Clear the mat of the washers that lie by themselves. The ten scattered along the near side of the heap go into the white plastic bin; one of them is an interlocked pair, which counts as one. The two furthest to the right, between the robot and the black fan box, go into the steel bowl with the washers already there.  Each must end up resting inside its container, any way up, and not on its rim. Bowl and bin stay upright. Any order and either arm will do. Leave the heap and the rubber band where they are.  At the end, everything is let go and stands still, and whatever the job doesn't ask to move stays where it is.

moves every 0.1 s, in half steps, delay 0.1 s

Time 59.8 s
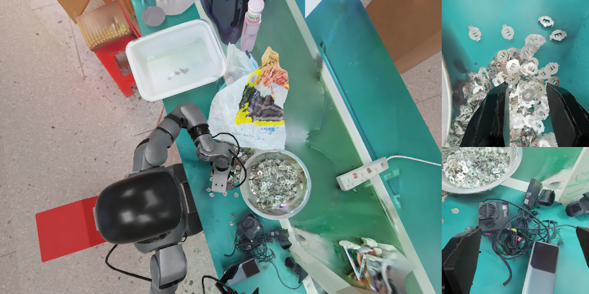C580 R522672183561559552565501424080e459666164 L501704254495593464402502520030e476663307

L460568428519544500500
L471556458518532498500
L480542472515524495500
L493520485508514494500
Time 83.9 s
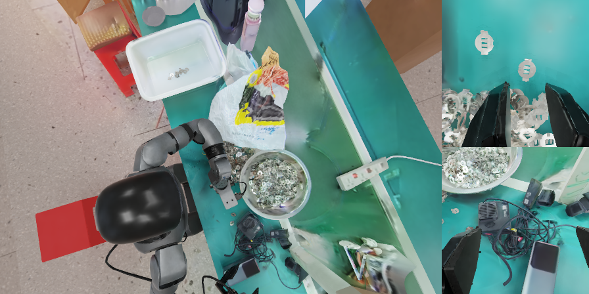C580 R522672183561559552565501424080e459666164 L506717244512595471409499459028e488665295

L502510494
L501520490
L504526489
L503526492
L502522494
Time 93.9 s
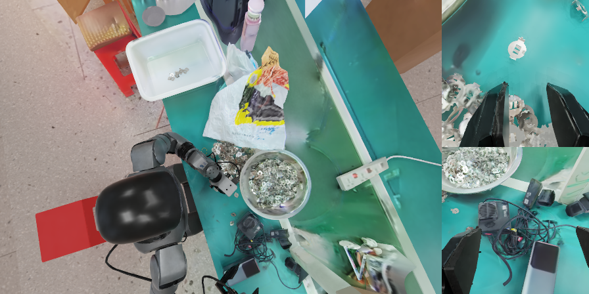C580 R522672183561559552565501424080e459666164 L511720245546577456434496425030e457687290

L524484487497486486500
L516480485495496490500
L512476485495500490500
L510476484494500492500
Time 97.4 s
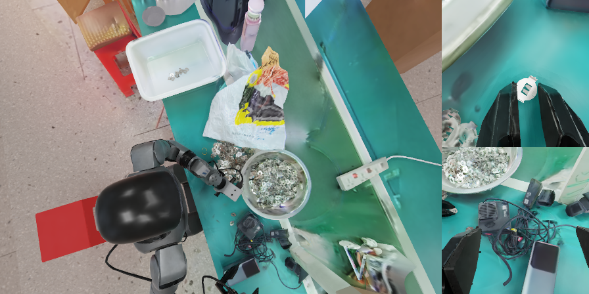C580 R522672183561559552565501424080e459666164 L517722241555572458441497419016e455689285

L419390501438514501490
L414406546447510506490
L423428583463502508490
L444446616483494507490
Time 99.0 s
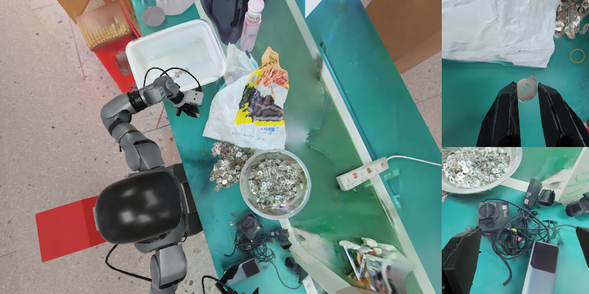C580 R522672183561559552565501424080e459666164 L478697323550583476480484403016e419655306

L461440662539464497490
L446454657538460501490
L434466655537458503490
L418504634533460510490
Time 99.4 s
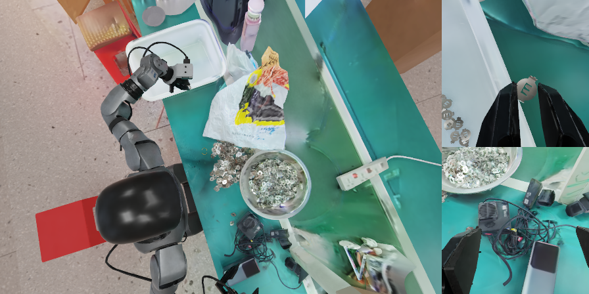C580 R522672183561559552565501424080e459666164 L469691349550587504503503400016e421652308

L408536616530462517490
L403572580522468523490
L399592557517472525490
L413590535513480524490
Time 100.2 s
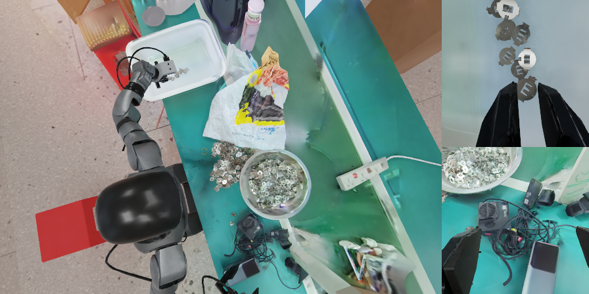C580 R522672183561559552565501424080e459666164 L441716369522592533533524409016e425660309

L493498513506500502523
L500488513506502500517
L502486511506502500500
L504484512507502498500
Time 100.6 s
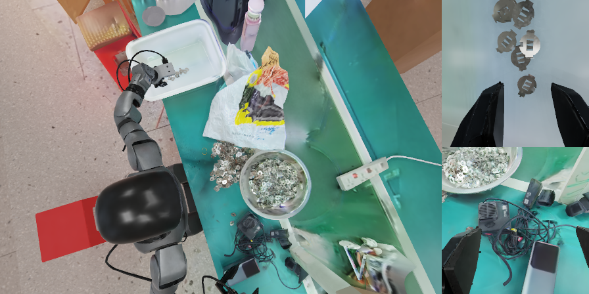C580 R522672183561559552565501424080e459666164 L439718369519592533533526409037e426661308

L504486512505502498500
L503488510
L502492507
L503494503
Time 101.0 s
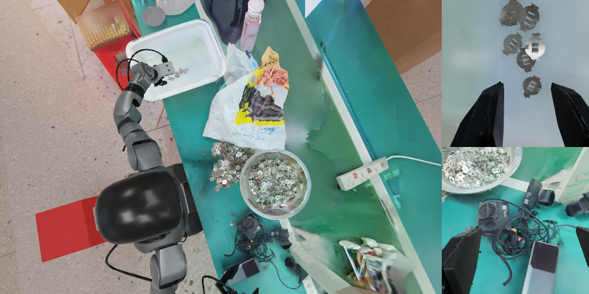C580 R522672183561559552565501424080e459666164 L439717370520592535533527410037e425661308

hold
hold
hold
hold
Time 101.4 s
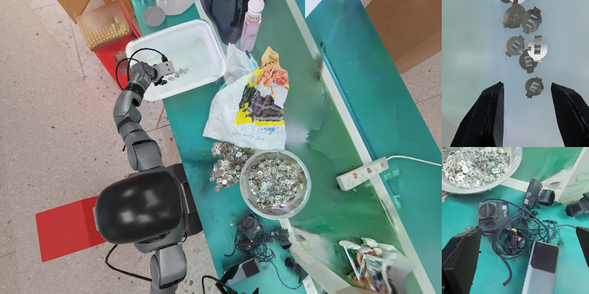C580 R522672183561559552565501424080e459666164 L439717371520591535533528410037e425660308

R506518525494484504460 L501468503499504496500
R512536551491468507460 L501436503496506492500
R513560583483448511466 L508394503495510485500
R510574601478438513484 L516370502494510481500
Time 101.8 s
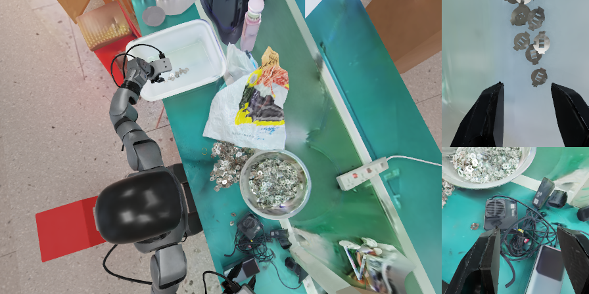C580 R524676189552563558574501433042e462665163 L438709371522592534530526408037e424656309

R499582608472430513494 L518372498497510480540
R490586605468428512500 L521386495499508480540
R477586594468428507500 L517416493500506483527
R467582586466428505500 L515436495500504487508
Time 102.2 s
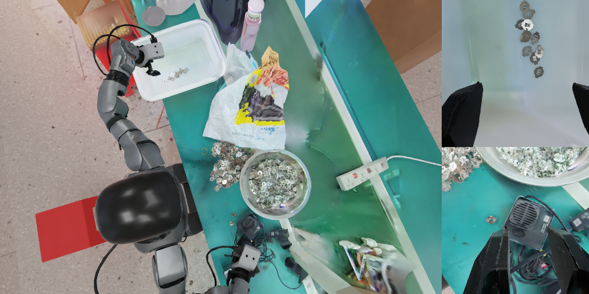C580 R525689208522576561595497470031e476662162 L439689370530591530526522406075e421647309

R457580572464428504500e584476515 L508466496499500491500
R453580560463428502500e585482528 L504484499
R456586535460432500500
R462588518456436497500
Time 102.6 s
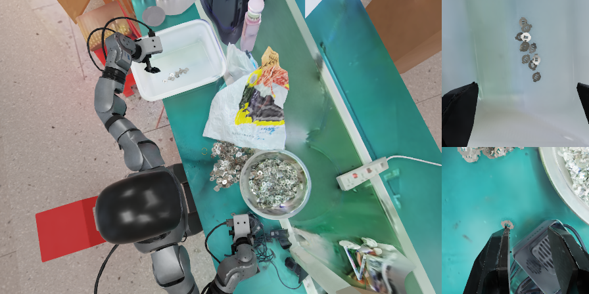C580 R520701222497588548599495515031e491659165 L441683370534589529525521405079e420644309

R477578498457446495500 L496500501
R486568486460454494500 L496500501
R497550480468468495500
R502534484477476494500
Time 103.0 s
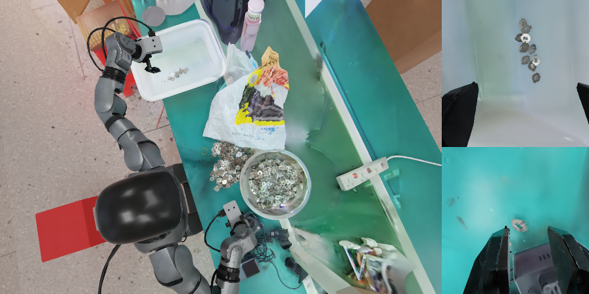C580 R516714223489597523589499546031e501660172 L441683370535589529525521405079e420644309

R505516493487486495500
R506504502495492496500
R506496506
R506494506
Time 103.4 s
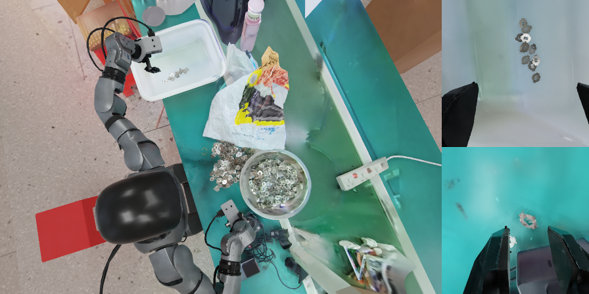C580 R516718221488598514585503552031e503660174 L441683370535589529526521406079e420644309

R508494507
R508494507
R506494506
R503496503
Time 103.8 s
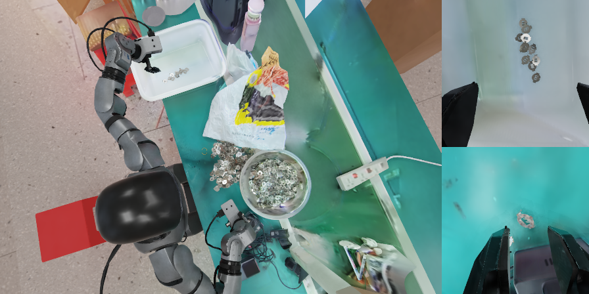C580 R516717221489598514585502553031e503660174 L441683370535589529526521406079e420644309

R501498503
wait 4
R500502500
R499506502
R499510502
R498510499
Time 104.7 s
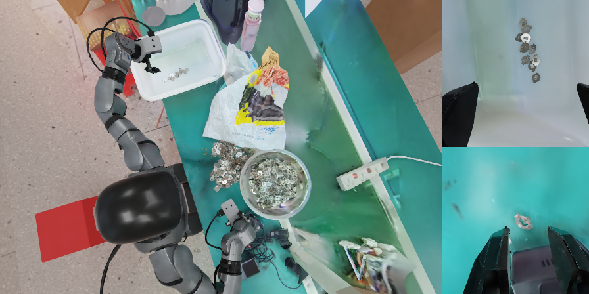C580 R516717222489598514584502554031e503660174 L441683370535589529526521406079e420644309

R499512497
R497512497
R497514497
R495512496
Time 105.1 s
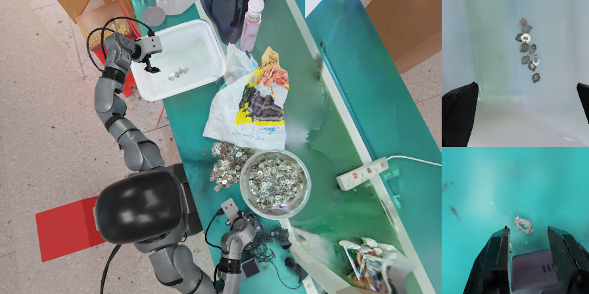C580 R516718222489598514585502553031e503661175 L441683370535589529526521406079e420644309

R494512498
R496512499
R496514499
R497512497
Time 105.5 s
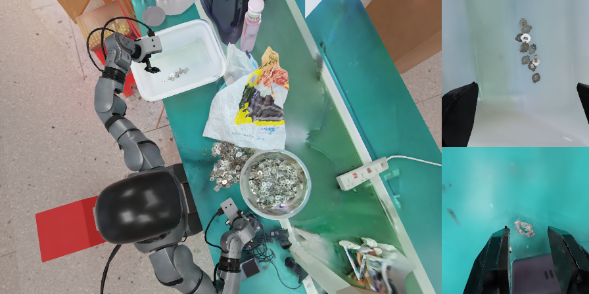C580 R516720222489598514585502553031e503662175 L441683370535589529526521406079e420644309

R496512494
R498512495
R498514495
R499514496
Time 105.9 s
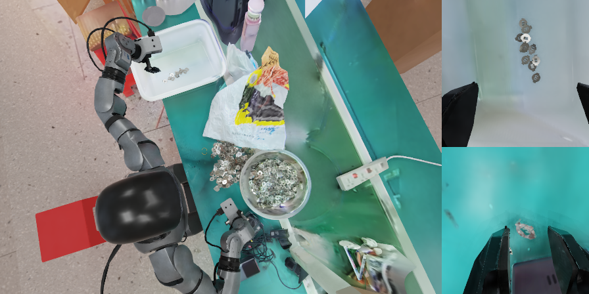C580 R516721222489598514585502553031e502662175 L441683370535589529526521406079e420644309

R498514493
R498512495
R498512495
R499512496
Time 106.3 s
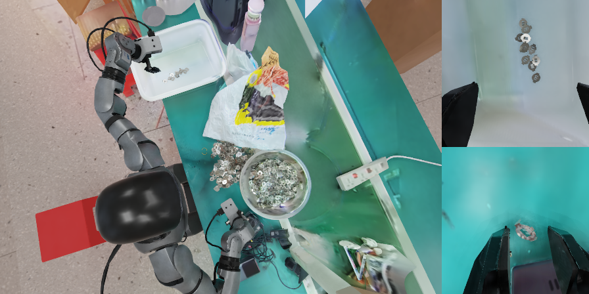C580 R516723222489598514585501553031e502663175 L441683370535589529526521406079e420644309

R500500500500500500500
R500500500
hold
hold
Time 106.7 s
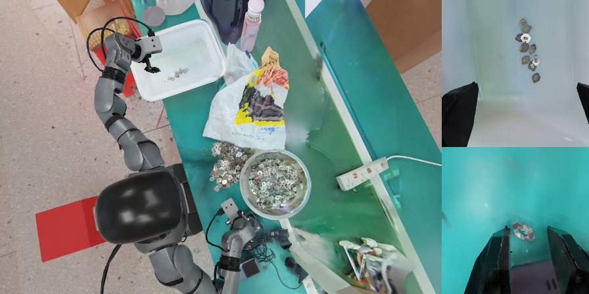C580 R516723222490598514584501554030e502663175 L441683370535589529526521406079e420644309

R497504497
R495506496
R494508494
R494508494
R494508494499500502470
R494508494499500502470
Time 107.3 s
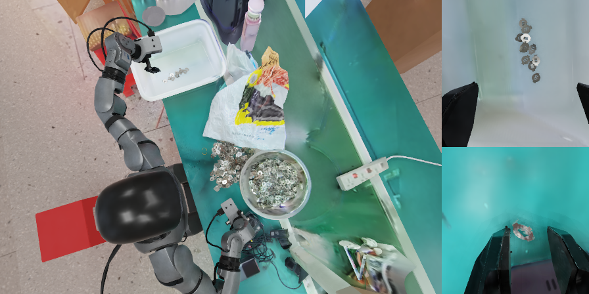C580 R517723222491598515584500554023e502663175 L441683370535589529526521406079e420644309

R492508493499500504485
R490508492497500503485
R490508492497502503485
R491508490
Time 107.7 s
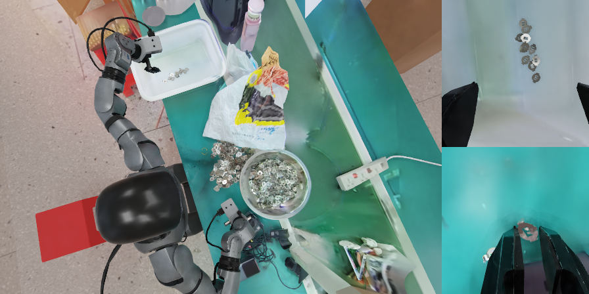C580 R517723222491598515584499555016e502663175 L441683370535589529526521406079e420644309

R490508492
R490508492
R490508492
R490508492
R490508492
R490508492
R490508492
R484478498504500508490
R477450505510500512490
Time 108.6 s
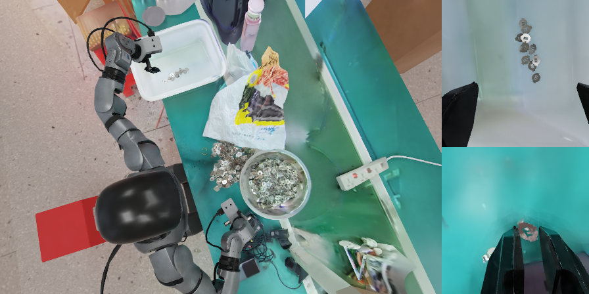C580 R517723222491598515584499554016e502662175 L441683370535589529526521406079e420644309

R481406517521500514490
R489380526526502511490
R525380537531510503490
R559390549535520491490
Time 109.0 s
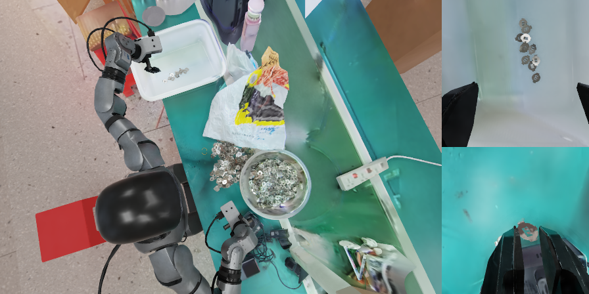C580 R516707225487596526585497553016e502657172 L441683370535589529526521406079e420644309

R599430555537534486490
R623462553538546484490
R631504545534554487490
R630530534528556487490
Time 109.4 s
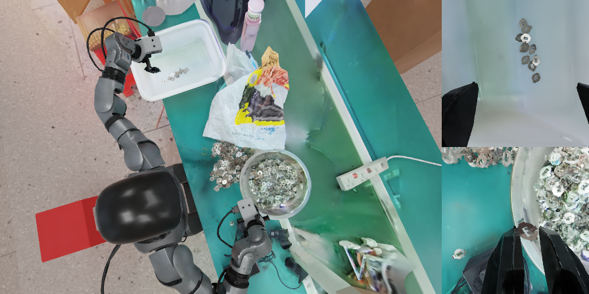C580 R532696234501588548593481533016e504658175 L441683370535589529526521406079e420644309

R610548520521550488490
R592556510513546488490
R565546502508534490490
R547536498505524493490
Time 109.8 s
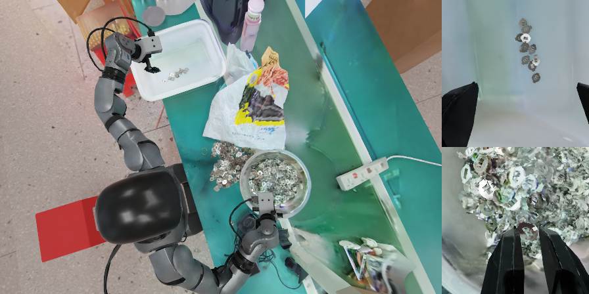C580 R548705239521581555596474502016e505666182 L441683370535589529526521406079e420644309

R527518495502514494523
R514506497501506496523
R505500498501502498517
R505498498
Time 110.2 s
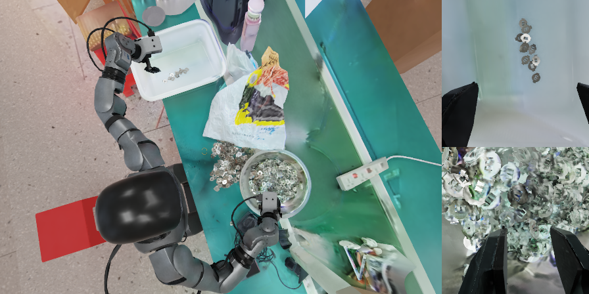C580 R552709239527580554596472495036e504669184 L441683370535589529526521406079e420644309

R504498499
R503498499
hold
hold
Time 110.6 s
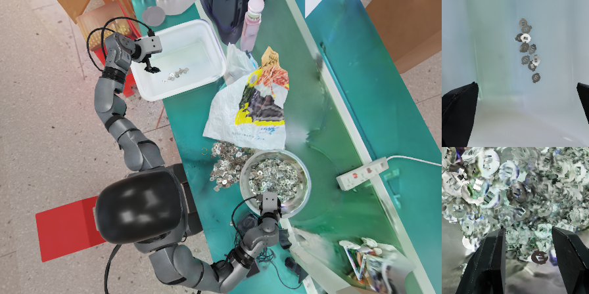C580 R553709239527580554596472494038e504668184 L441683370535589529526521406079e420644309

hold
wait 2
R487476495494486498494
R474452491491472497494
R447434481480454495500
